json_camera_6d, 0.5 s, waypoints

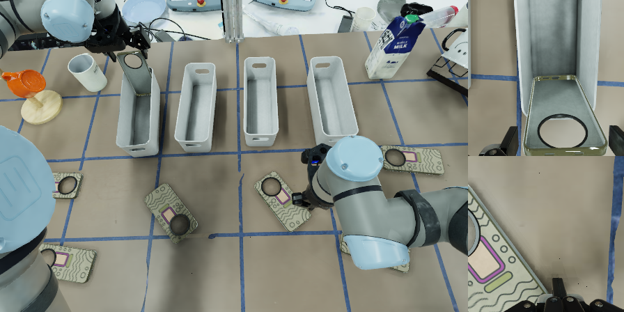R 204 131 673, 5 41 91, 100 -4 -4, 0. L -304 -288 750, 2 30 95, -99 10 -1, 88. Camera 693, -5 -41 -91
{"right": {"position": [0.204, 0.131, 0.673], "rotation": [-0.020, -0.911, 0.413, 0.999, -0.039, -0.038], "gripper": 0.000}, "left": {"position": [-0.304, -0.288, 0.750], "rotation": [0.100, 0.947, -0.305, -0.995, 0.103, -0.007], "gripper": 0.088}}

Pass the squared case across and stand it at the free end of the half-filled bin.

{"right": {"position": [0.128, 0.187, 0.649], "rotation": [-0.019, -0.912, 0.411, 0.999, -0.038, -0.037], "gripper": 0.000}, "left": {"position": [-0.304, -0.302, 0.690], "rotation": [0.099, 0.947, -0.307, -0.995, 0.102, -0.006], "gripper": 0.088}}
